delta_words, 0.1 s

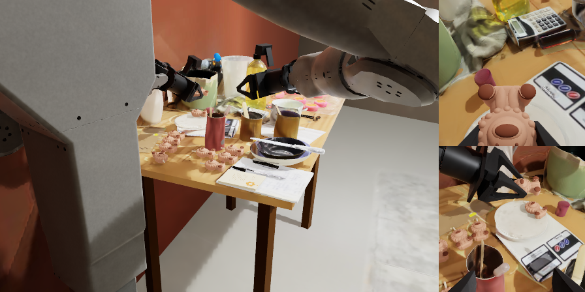R 79 270 1043, -67 31 68, 71 0 70, 53. L -75 341 1219, 54 48 69, 68 24 -70, 36. Camera 475, 0 40 92, 100 -1 0

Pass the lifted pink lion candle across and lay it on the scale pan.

R tipaway 0 open 1 L right 4 down 18 away 5 tipnear 5 ccw 7 tipright 3 close 6
